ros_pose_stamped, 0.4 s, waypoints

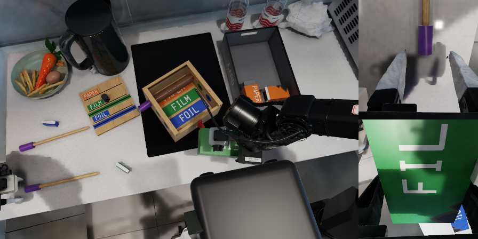R 233 -150 135, 7 8 -99, 95 -32 4, 68. L 276 493 52, -1 -31 -95, -100 2 0, 43. Camera 162 40 743, 29 -7 -96, -24 -97 0
right_pose: {position: {x: 0.2326, y: -0.1502, z: 0.1346}, orientation: {x: -0.812, y: -0.581, z: -0.052, w: 0.011}}
right_gripper: {position: 0.0681}
left_pose: {position: {x: 0.2759, y: 0.4931, z: 0.0517}, orientation: {x: 0.692, y: -0.704, z: 0.111, w: 0.114}}
left_gripper: {position: 0.0432}

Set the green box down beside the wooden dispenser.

right_pose: {position: {x: 0.2283, y: -0.1187, z: 0.0754}, orientation: {x: -0.749, y: -0.663, z: -0.012, w: 0.003}}
right_gripper: {position: 0.0266}
left_pose: {position: {x: 0.2759, y: 0.4930, z: 0.0515}, orientation: {x: 0.693, y: -0.703, z: 0.111, w: 0.114}}
left_gripper: {position: 0.0444}
